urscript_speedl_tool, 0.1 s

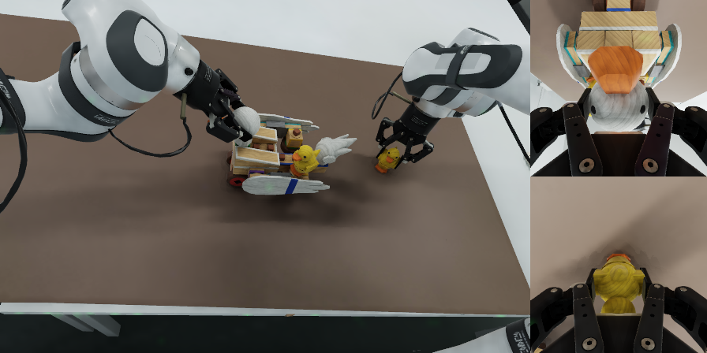R 440 682 514, -15 96 -22, 84 0 -55, 49. L 50 527 449, 71 70 4, -6 0 100, 63. Camera 714, 14 84 53, 99 -16 0

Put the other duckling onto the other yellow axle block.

speedl(in_tool([-0.011, 0.004, -0.027, 0.00, 0.00, 0.00]), a=5) # right
rq_move(229) # right
speedl(in_tool([0.000, 0.000, 0.000, 0.00, 0.00, 0.00]), a=5) # left
rq_move(190) # left
